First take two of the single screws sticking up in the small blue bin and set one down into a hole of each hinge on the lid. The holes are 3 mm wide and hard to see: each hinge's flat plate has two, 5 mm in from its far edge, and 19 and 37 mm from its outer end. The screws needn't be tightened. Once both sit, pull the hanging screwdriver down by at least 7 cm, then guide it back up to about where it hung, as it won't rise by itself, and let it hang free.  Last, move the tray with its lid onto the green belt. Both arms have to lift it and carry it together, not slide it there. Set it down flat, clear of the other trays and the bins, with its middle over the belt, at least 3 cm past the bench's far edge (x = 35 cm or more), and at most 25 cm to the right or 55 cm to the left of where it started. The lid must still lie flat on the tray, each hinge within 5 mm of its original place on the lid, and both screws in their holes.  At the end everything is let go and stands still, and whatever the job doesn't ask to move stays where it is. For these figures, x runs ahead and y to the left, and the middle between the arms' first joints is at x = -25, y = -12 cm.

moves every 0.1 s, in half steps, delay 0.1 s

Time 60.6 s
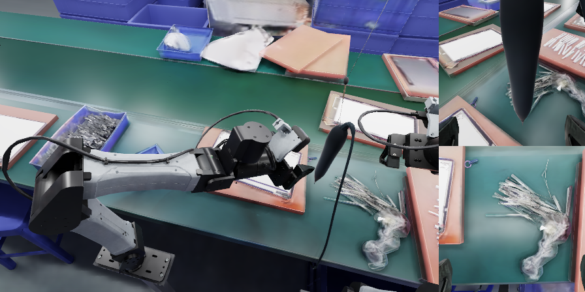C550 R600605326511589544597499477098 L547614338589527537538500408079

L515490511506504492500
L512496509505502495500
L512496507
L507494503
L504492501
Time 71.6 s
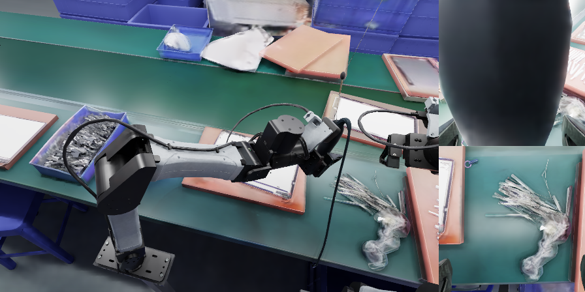C550 R600605326511589544597499477098 L566616347590522537538501407074

L423494469
L425496470
R497518523502500508460 L427522486496498507512
R494538546506500515460 L429552502493496514512
R494554569507502523460 L423578514489494521506
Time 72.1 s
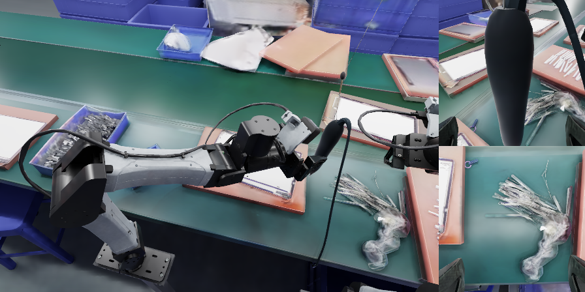C550 R600607328510589544597501477059 L551611342590521537538501407086

R495544559507502519471 L446568515490494519500
R493538567511502520480 L445562513490496519500
R488536573515500521494 L439560510492496516500
R486548581514500525500 L421570514489494521500
R488538564511500520500 L443558509492496516500
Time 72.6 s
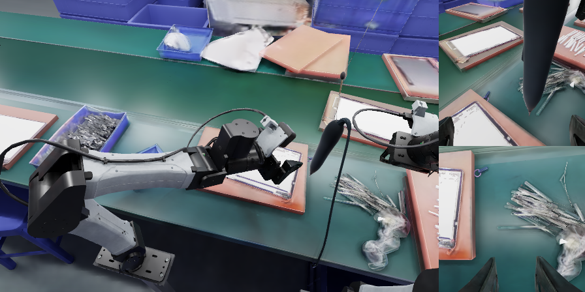C550 R600616337501589546596512475030 L540619345587530540542500409086

R487536567511500522500 L445558509492498516500
R486536571514500523500 L440566508490498519500
R484548582515500527500 L423576512489496523500
R486540563511500520500 L442560507492498518500
R484538565511500522500 L444560505492500518500
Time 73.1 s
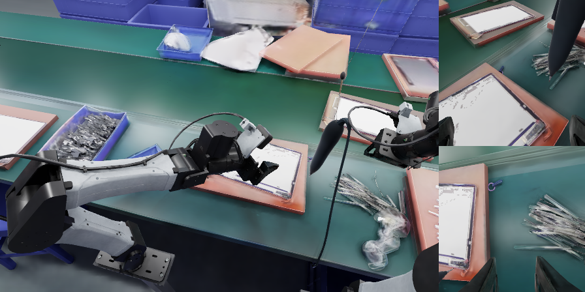C550 R599627349489586549593527473030 L526627349582538543547499412086

R484534572514500523500 L437566504490500519500
R484548582515500527500 L422576508489496521500
R485542561509498522500 L443562503490498519500
R484542563511498522500 L445562501490500519500
R483536570514498523500 L439566502488500519500
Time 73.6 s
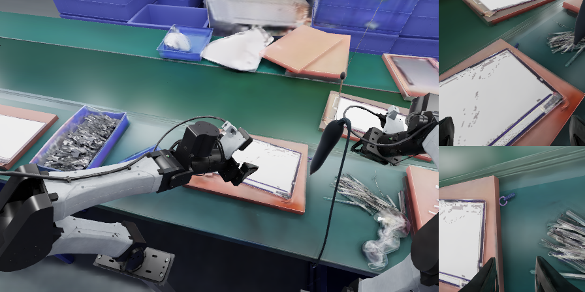C550 R598635360480582554588539473030 L516633351577546544550499413086

R482548580514498525500 L419576507487498522500
R483540559509498522500 L442562499490500519500
R483540559511498522500 L446562496490502519500
R483536566514500523500 L440566498488502519500
R481548578515500527500 L421576504486498520500
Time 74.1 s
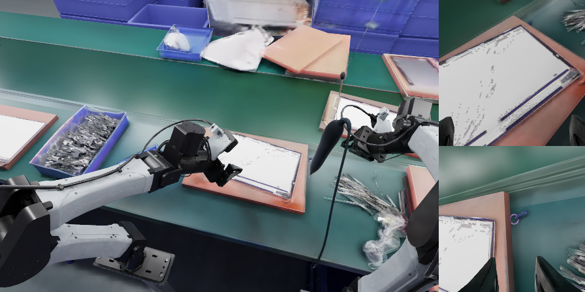C550 R597643371471576559582551475030 L503640354571553545554500416086

R483542559509498522500 L442564497488500517500
R483540559509498522500 L446562490488504517500
R483532568514498523500 L441564493488504517500
R482540580517498527500 L424572499486500518500
R484526565513498522500 L445562492487502515500
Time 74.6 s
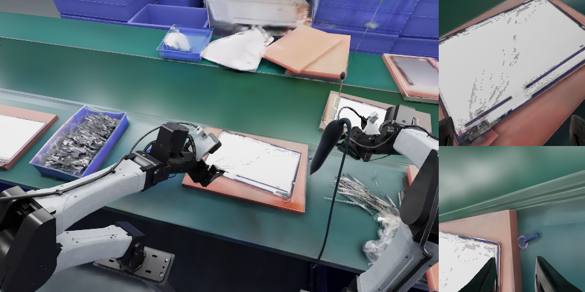C550 R596655382462570561574562475030 L489648358564561547558501419086

R481526560515498519500 L452564487487506513500
R480518556516498517500 L452564487488506511500
R479524558516498517500 L445570492486502511500
R480526548511496514500 L458566487486504511500
R482520535511496510500 L472558484487508507500
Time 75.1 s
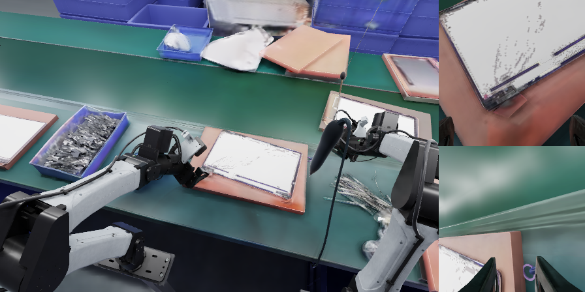C550 R593664390456564564567570476030 L479656360559566546560502420086

R484510526512496506500 L476554483491508504500
R485506522511496504500 L478552485490508502500
R483514516507496504500 L482546486492508502500
R482524510503496503500 L488536491494506499500
R481530505 L489532490496506499500
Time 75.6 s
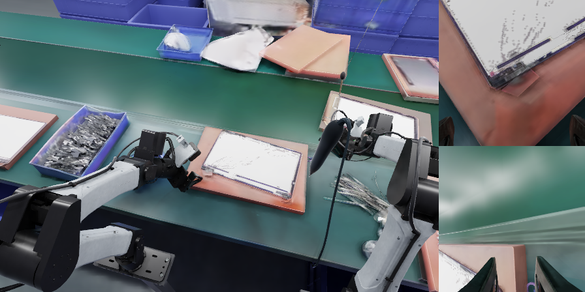C550 R592664393456560567567572479030 L475661360558569544559502420086

R482532502 L491532490496506499500
R482530502 L491534488494506499500
R486530501 L491532488494506499500
R488524501 L495528487494504499500
R488522501 L499524486494504499500
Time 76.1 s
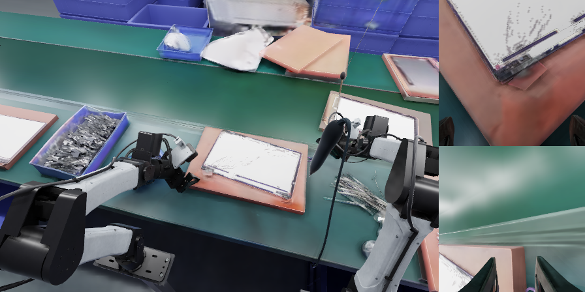C550 R591667394455560567566572480030 L473663360558568544559502419086

R490518500 L501522485494504499500
R490518500 L501522485494504499500
R489520498 L500522484491504498500
R489520498 L501520485494504499500
R489518498 L500512492
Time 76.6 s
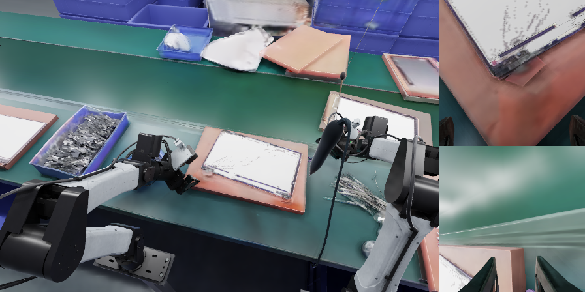C550 R591667394455560567566572480030 L473665359559569542558501418086

R492510500 L499506496
R496500501
R498496500
R500496500
hold
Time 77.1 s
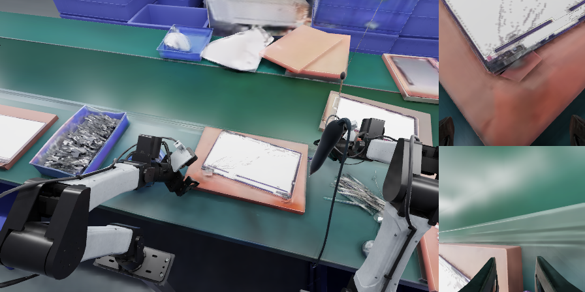C550 R590669394454560566566573480030 L473666358559569541557500418086

hold
hold
R489504513 L491514496498498500500
R479510525 L480526492
R479510525 L482524492
R481510531 L490524492
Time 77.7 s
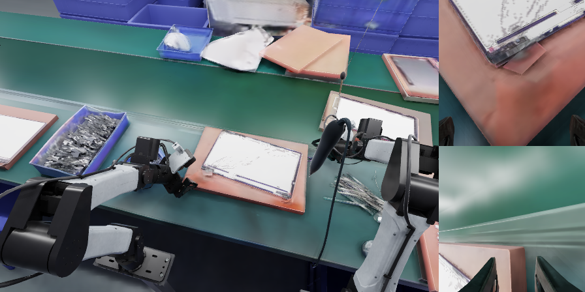C550 R586671395452560564565573480030 L470670357558570541559498419086

R490504535503502497500 L498518499504502499500
R498498537505502497500 L498520500
R500500535505504495500 L499518502
R501504531503504495500 L501512506
R501504529503504495500 L504512507
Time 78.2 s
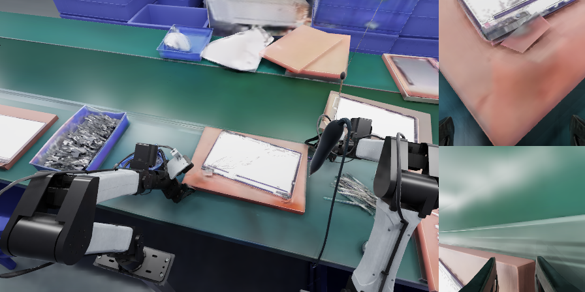C550 R583673398451559564564574481030 L469674356558570540558498419086

R502504528503504495500 L503510505
R501502522503504495500 L503512505504500499494
R501500520503504493500 L506510507504500499494
R498498519503504493500 L505510505
R498498517503504493500 L505504505
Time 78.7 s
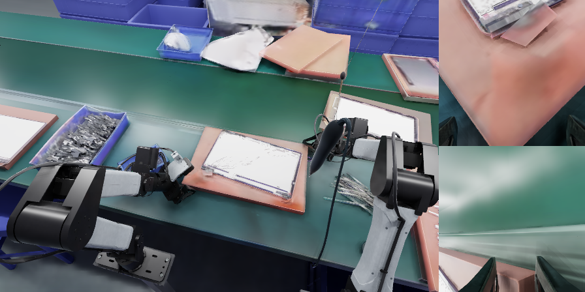C550 R582675400451559564564574481030 L469677357559570541558499419081

R499498515501504496500 L505500505
R499498515 L505498503
R499498513
R501498512
R500498510
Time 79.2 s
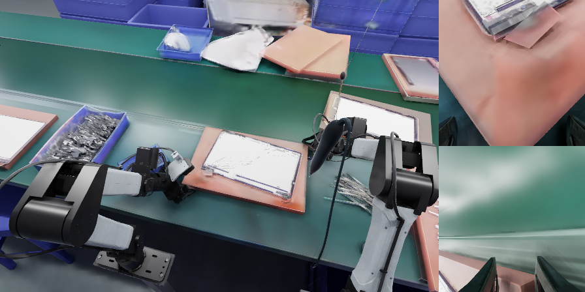C550 R582675401452559565565574480030 L470677358559569542558500419081

R502498508
R501500504
R503498503
hold
hold
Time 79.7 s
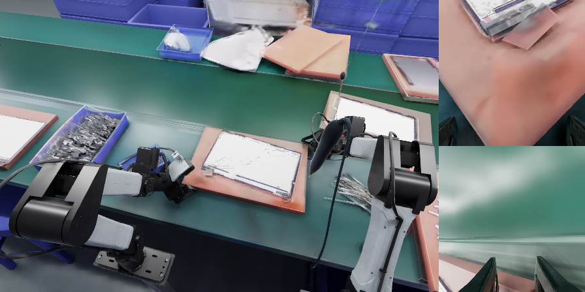C550 R581675402453559565565573480030 L470677358559569542558500419081

hold
hold
hold
hold
R497500497 L502500501500500500495
R493500496 L505500503500500500495
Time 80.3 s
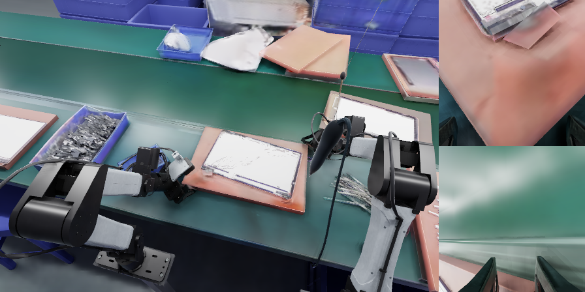C550 R581675402453559565565573481030 L470677358559569542559500419079

R484502492499498502500 L510496506501502498495
R472504486497494505500 L512492509503502495495
R454508478494490510500 L517482512506504492495
R435510468491484514500 L522472515510508489495
R417512460488478519500 L529464518513512487495
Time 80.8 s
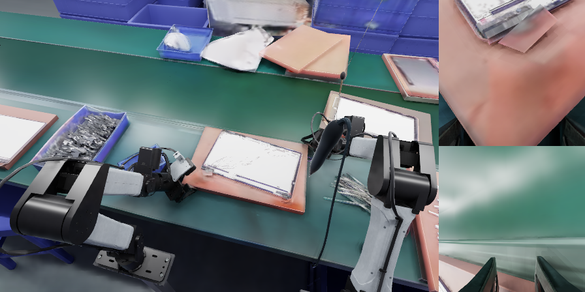C550 R581675402453559566565573480030 L471678358559569542558499419071

R400514451483474524500 L536454520517514484495
R393512447482472527500 L538450522518516481495
R386512444482468529500 L542444523522518480508
R388502450484468528500 L543438527524518478500
R389492454488468527500 L546430530528518477500
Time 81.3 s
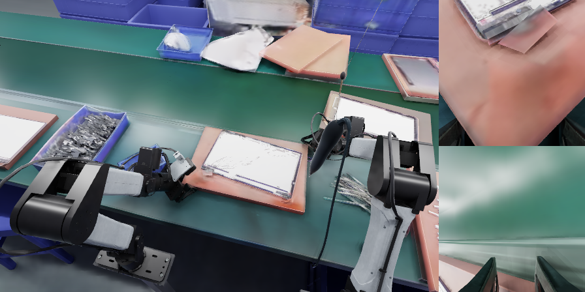C550 R581675402453559566565573481030 L471678358559569542558499419070

R388478459492466527500 L547420532529520477500
R388468460494466528500 L549410536531520476500
R388456460494466528500 L549400534531520476500
R388444460494466528500 L549388534531520476500
R389426462494466526500 L548376538529520477500
R389408466496468526500 L547368542529520477500
R391396472498468527500 L545366553529522477500
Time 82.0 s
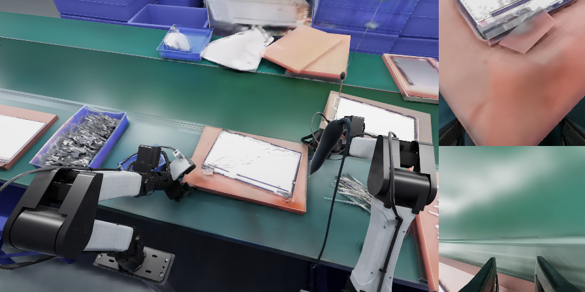C550 R581674402453560564565573479030 L471674357559570540558498419070

R393386480500470527500 L546366563533524476500
R392386494504472526500 L547372588533528476500
R394390504504474526500 L546380602533532474500
R395402516504478524500 L550396624529536473500
R393416527502482524500 L553406638528540471500
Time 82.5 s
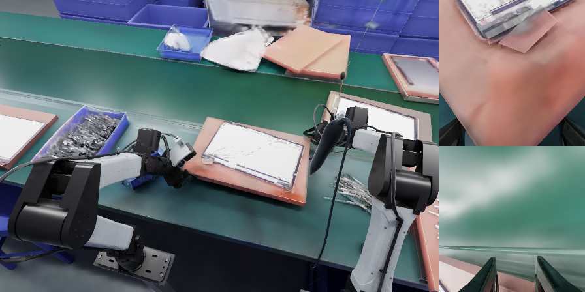C550 R583667406455560567565573478030 L471668365559571538555498417070

R392438538502484524500 L558412653528542469500
R391466544498486525500 L562416658529546466500
R387490545494486526500 L567416657529548465500
R383494546493486524500 L572416651526548463500
R376484548495486524500 L578414642524548462500
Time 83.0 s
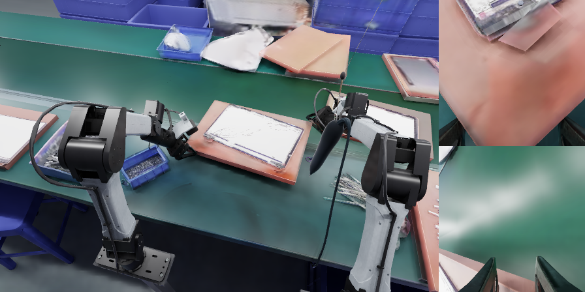C550 R587661421465557575562574473030 L470670397562573529544499410069

R370472551499484523500 L584412632519548459500
R363462548501482522500 L590412612515548458500
R359458545503480522500 L594416595510546456500
R354464534501476522500 L596422566506544457500
R351468529503474522500 L599426545502540456500
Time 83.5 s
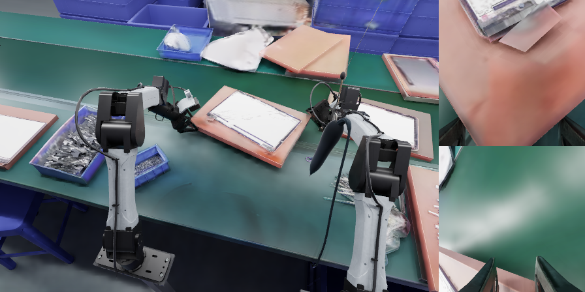C550 R590662432474557578559573466030 L471670425565572525533503406069

R349474521503472522500 L599434520500538457500
R346476518503470522500 L599438503500536457500
R345476512505466521500 L598442487500532455500
R344474510509464521500 L598444479500530455500
R343472506511462520500 L598446473502530454500
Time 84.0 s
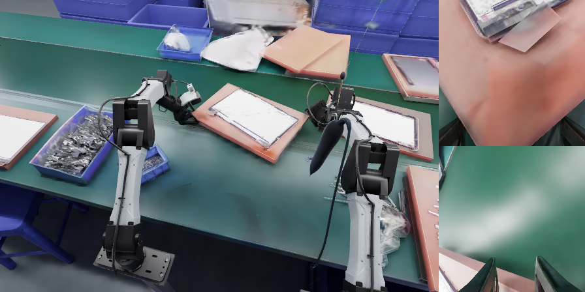C550 R590668436478559578555573460030 L471674435565573520528502404069

R346470507512462518500 L601446474506530454500
R345480505512462518500 L599452475506528454500
R345490505510462518500 L599460475506528455500
R346504499507462519500 L596470473502528456500
R345512495503462520500 L596478469501526459500
